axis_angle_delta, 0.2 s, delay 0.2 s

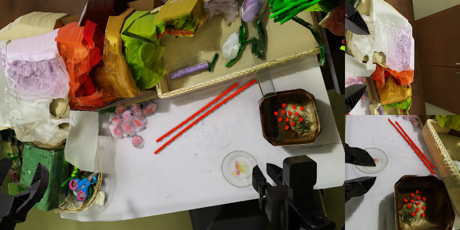R 213 -152 70, 37 40 -84, -9 -89 -45, 21. L 372 331 252, 79 -22 -58, -27 -96 -1, 94. Camera 394 -284 855, -1 37 -93, -24 -90 -36

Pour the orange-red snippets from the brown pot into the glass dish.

right position: 3.7 -0.6 2.4; rotation: -0.85 -0.52 0.03 16.4; gripper: 4.0
